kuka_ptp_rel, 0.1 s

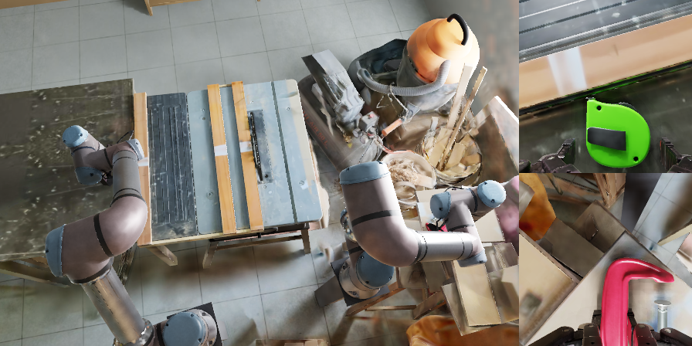R joints -9 -101 138 -127 -94 -33, 63 -653 99, -7 0 -100, 91 42 -6, 28. L joints 94 -50 85 -120 -98 -60, 667 448 17, -6 -13 -99, -90 43 0, 88. Camera -69 95 1512, 35 -11 -93, -30 -95 0

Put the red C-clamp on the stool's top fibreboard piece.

R: PTP_REL {A1 -0.01, A2 -0.05, A3 -0.01, A4 0.05, A5 0.00, A6 -0.01}
R: GRIP(0.0)
